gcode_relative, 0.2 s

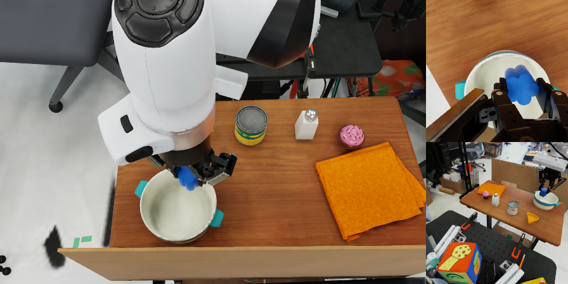R 640 -107 114, 0 1 -100, 31 95 1, 37. Camera 853 -56 645, -46 -2 -89, -2 100 -2

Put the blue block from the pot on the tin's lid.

G91 G1 X-14.6 Y10.9 Z10.0 A-0.3 B0.0 C0.7 S0.0
